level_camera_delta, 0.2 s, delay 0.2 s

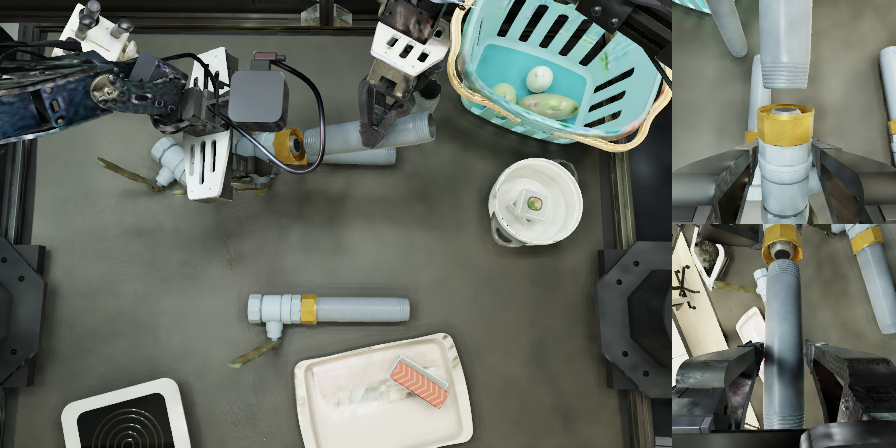R 50 523 178, -34 76 -56, 35 65 67, 33. L -63 587 177, 60 80 -2, -1 -1 -100, 37. Camera 734, 2 99 15, 100 -2 0

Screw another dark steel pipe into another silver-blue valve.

R492503498500500500467 L500500500500500500463
